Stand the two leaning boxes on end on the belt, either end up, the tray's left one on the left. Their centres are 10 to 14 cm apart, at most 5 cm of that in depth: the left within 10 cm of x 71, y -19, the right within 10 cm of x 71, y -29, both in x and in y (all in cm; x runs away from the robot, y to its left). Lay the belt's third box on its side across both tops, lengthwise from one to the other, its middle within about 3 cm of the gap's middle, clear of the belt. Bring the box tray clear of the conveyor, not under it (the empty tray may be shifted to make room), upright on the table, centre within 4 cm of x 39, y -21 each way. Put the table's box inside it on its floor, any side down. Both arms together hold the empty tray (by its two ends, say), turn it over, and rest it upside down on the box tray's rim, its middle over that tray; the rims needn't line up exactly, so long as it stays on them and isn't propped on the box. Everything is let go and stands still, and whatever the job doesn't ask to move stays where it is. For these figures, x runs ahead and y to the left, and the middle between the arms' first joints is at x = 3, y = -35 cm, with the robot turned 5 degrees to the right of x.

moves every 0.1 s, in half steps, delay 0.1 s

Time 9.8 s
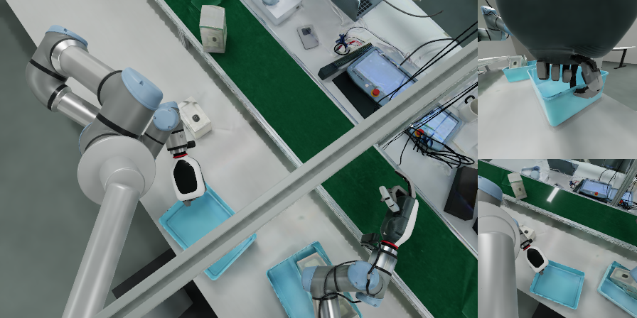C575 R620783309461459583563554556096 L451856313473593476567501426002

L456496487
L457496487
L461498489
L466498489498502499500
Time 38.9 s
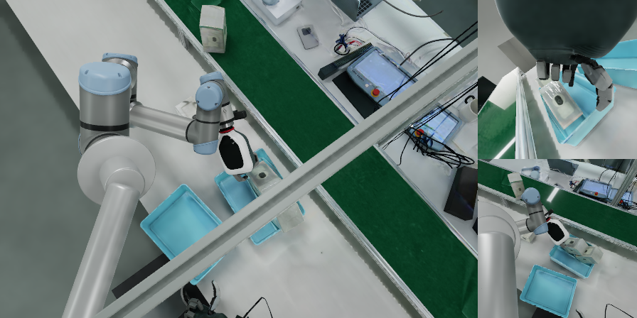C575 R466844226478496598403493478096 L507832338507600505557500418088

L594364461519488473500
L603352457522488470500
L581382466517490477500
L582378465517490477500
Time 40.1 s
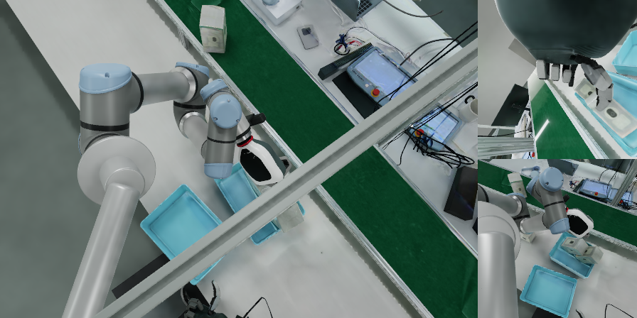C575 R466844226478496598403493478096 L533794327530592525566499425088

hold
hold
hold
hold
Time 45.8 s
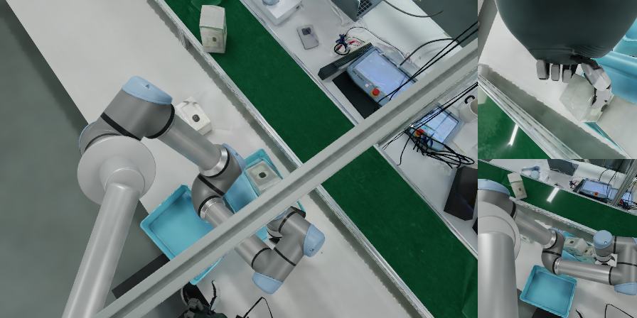C575 R466844226478496598403493478096 L549838288518572567543555429072

L473480545471500482490
L474484543471500482490
L474486543471500482490
L474488543471500482490
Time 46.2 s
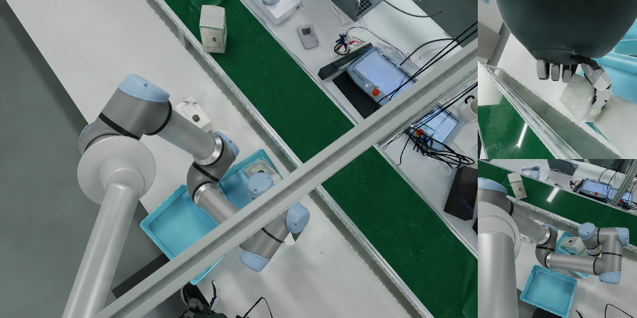C575 R466844226478496598403493478096 L547836293524578558547543423072

L474490543471500482490
L473490545471500482490
L474492543472500483490
L473494545472500483490
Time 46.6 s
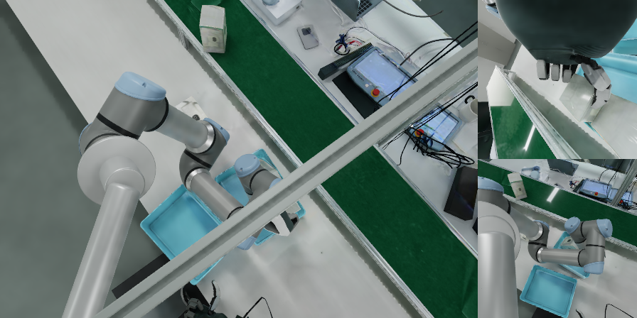C575 R466844226478496598403493478096 L544835298530583548550529418072

L474496543472500483490
L474496543472500483490
L479460532477500487490
L486420522484500491490
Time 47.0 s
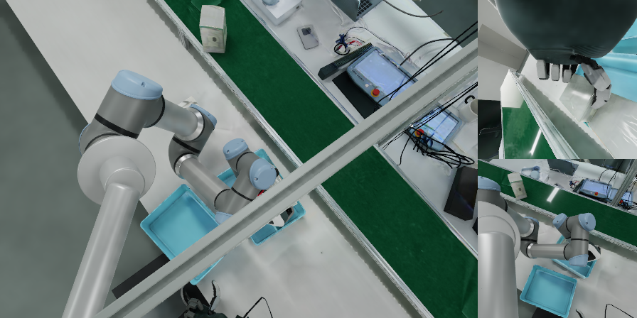C575 R466844226478496598403493478096 L541834303535585538552516416072

L490386513491500496490
L495362506
L497350503
L497344501
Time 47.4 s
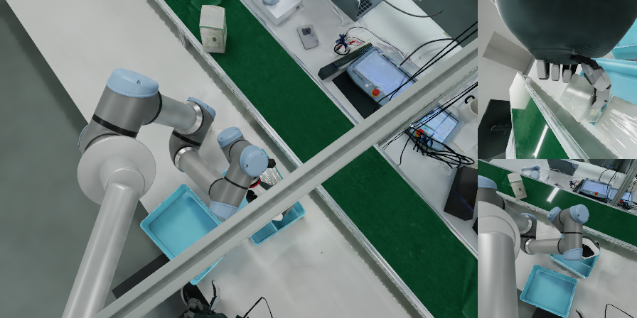C575 R466844226478496598403493478096 L539822305538586534552511415072

L523348493491498500490
L549352483480494500490
L574358476471490500490
L592362471466488502490
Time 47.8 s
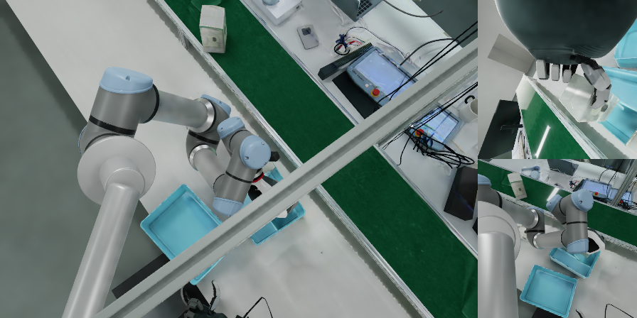C575 R466844226478496598403493478096 L542804304537587531553508415072

L574394476473490501490
L551428484481492503490
L531458490488496501490
L515478496
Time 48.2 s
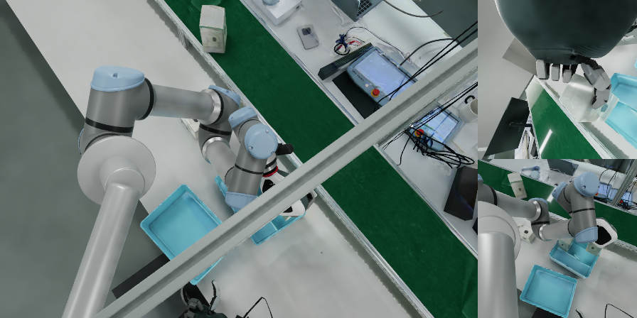C575 R466844226478496598403493478096 L551791302535591523556498417072

L508490497
L504494500
hold
hold
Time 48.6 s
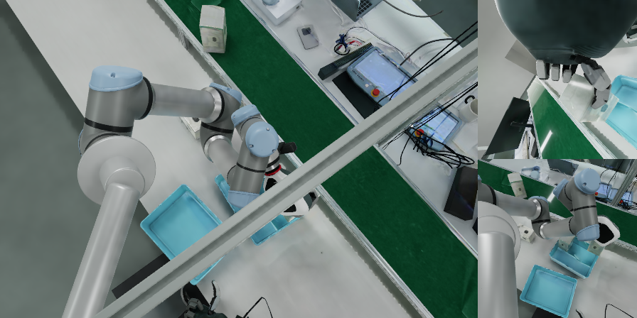C575 R466844226478496598403493478096 L552789301535591521557497418072

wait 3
L517502510503500499490
L564500538507498499490
L626496581511496496490
L683488633516494494490
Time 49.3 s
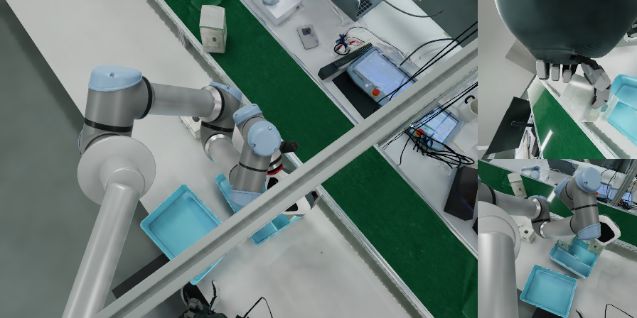C575 R466844226478496598403493478096 L555789303535591522557497418072

L714484678519492493490
L673484653514494493490
L657482663513494495490
L618484637511496496490
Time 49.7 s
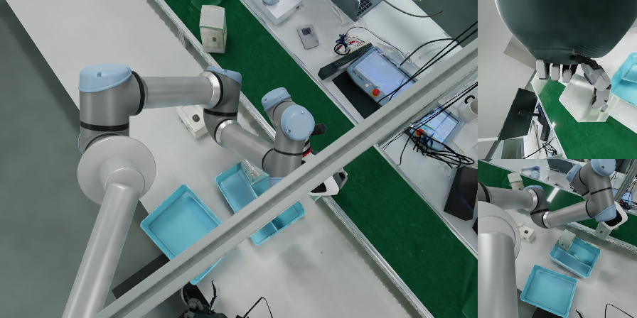C575 R466844226478496598403493478096 L577788319537588529559501420072

L582488601508498497490
L552492565
L527494537
L512496517
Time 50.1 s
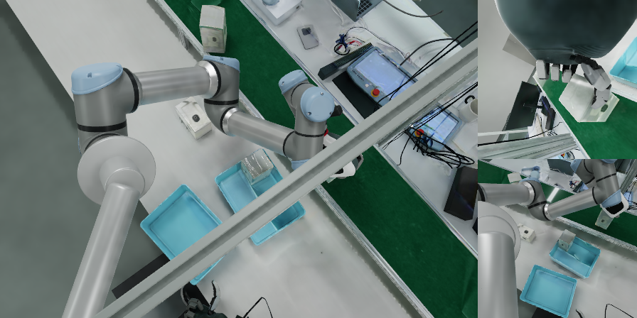C575 R466844226478496598403493478096 L588786333538587532560503420072

L506498507
L503498503
hold
hold
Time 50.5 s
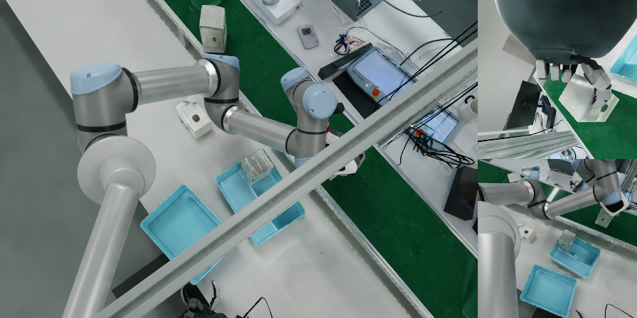C575 R466844226478496598403493478096 L589786334538587533560504420072

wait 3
L499512497
L499524497
L499536497
L499548497
L499552497
L499550497
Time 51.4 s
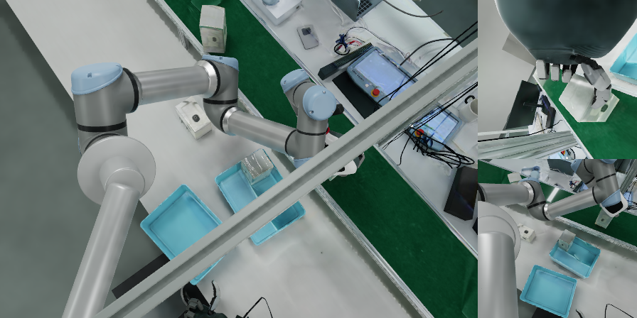C575 R466844226478496598403493478096 L590789334538587533560504420072

L497538497
L497528497
L496518498
L498512499
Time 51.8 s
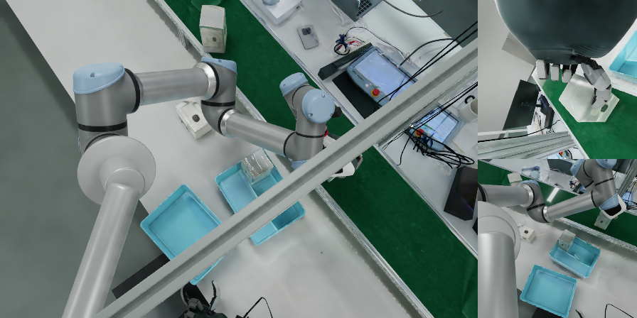C575 R466844226478496598403493478096 L590793334538587533560504420072

L498508499500500500530
L498506499500500500530
L498504499500500500518
L500502500500500500506
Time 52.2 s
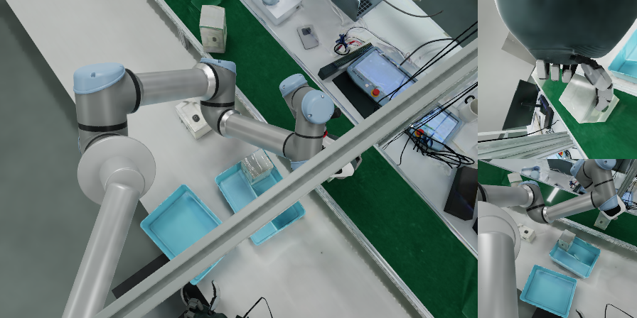C575 R466844226478496598403493478096 L590794334538587533560504420087

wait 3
L501488498
L502480496
L502458496
L503436499
L502414501
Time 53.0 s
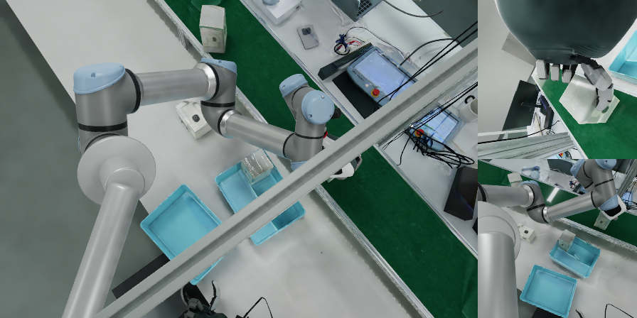C575 R466844226478496598403493478096 L589793333538587533560504420088

L501400503
L501398503
L501400503
L483402503496502505500
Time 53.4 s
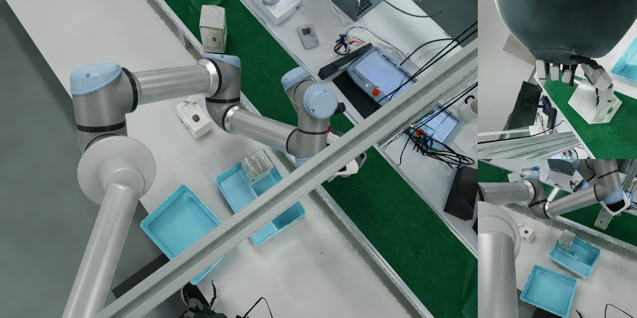C575 R466844226478496598403493478096 L590782333538587533560504420088

L465402504491506511500
L447402507486508516500
L436402506485510519500
L447424507489508515500
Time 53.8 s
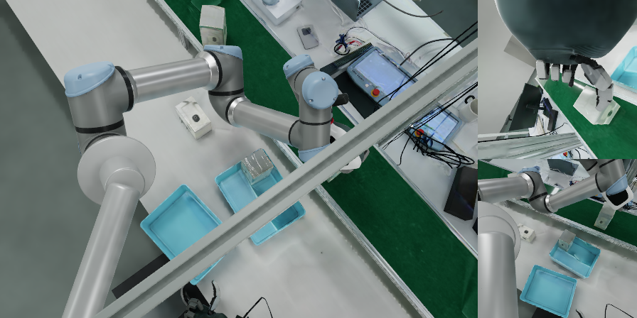C575 R466844226478496598403493478096 L587771334535589529559503419088

L461446504493504510500
L476468505498502505500
L488482503
L495488502
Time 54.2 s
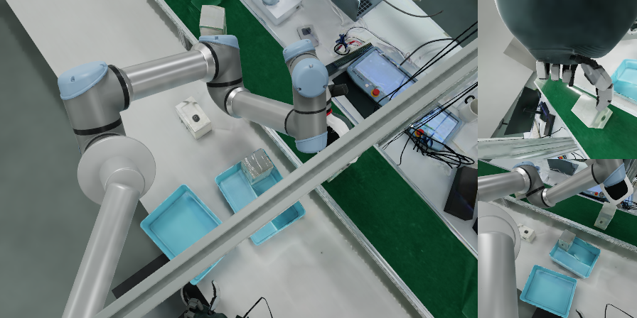C575 R466844226478496598403493478096 L581764334531592524557503418088

L497492501
L500494500
hold
hold
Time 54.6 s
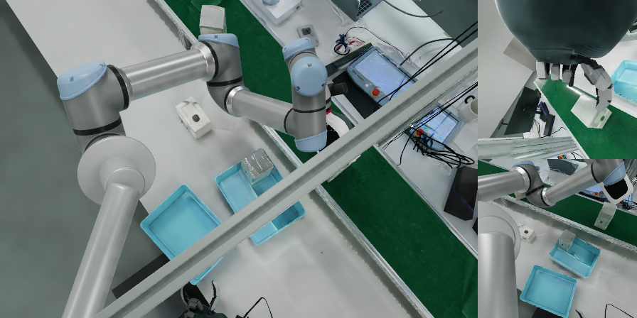C575 R466844226478496598403493478096 L581763334531592524557503418088

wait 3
L494516504
L477550512497502503500
L449600521495502506500
L411656528493504510500
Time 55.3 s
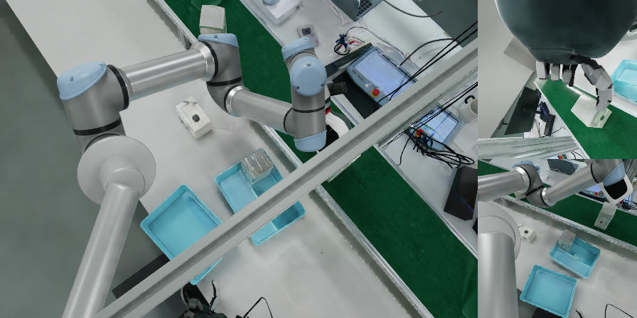C575 R466844226478496598403493478096 L580765335531592524556503417088

L370702531490506513500
L386670523492506512500
L357688521492506514500
L326694516491506516500
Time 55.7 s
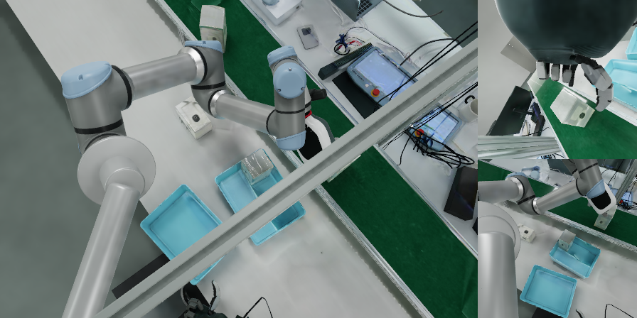C575 R466844226478496598403493478096 L568784339527594521555503416088

L355654511492506512500
L327658505492506514500
L312650498492506514500
L301642494492506514500
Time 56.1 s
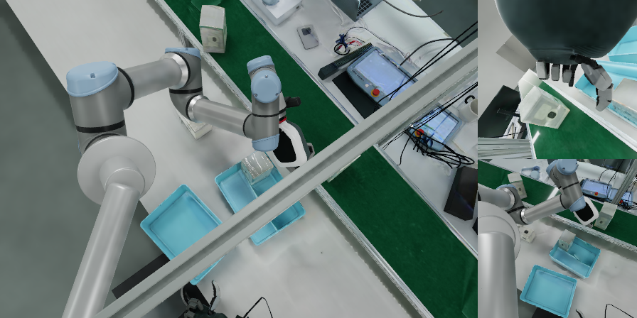C575 R466844226478496598403493478096 L550805341523596517553503415088

L309622491492506514500
L347590490493504510500
L394558492495504506500
L437532494
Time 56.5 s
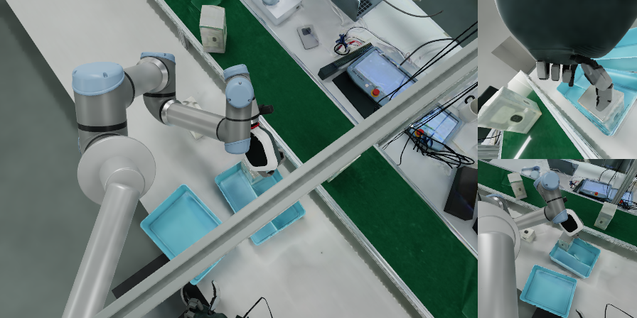C575 R466844226478496598403493478096 L528820340518597514550503414088

L465518495
L482508496
L490506498
L495504498
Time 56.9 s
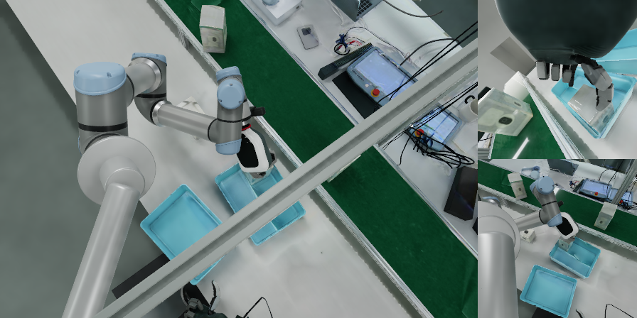C575 R466844226478496598403493478096 L522822340517598513550502413088

L496502498
hold
hold
hold
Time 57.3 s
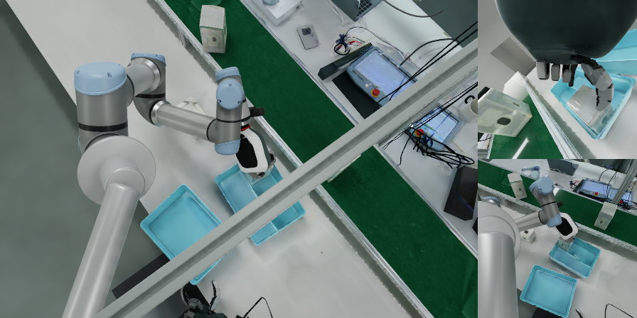C575 R466844226478496598403493478096 L522823339517598512550502413088

hold
L504510500500500504500
L509522500501502507500
L509522500501502507500
L508530501499502506500
L507536503
L508542506
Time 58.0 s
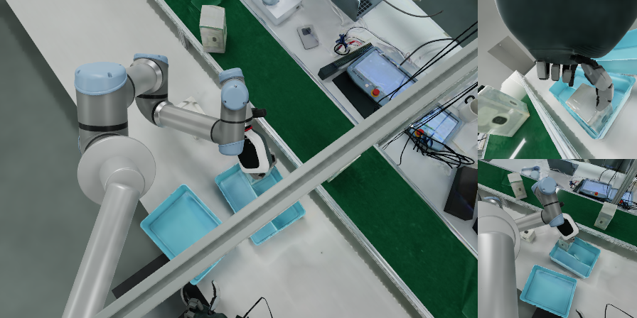C575 R466844226478496598403493478096 L523825339514598512549504413088

L508546506
L507548508
L507550508
L507550508
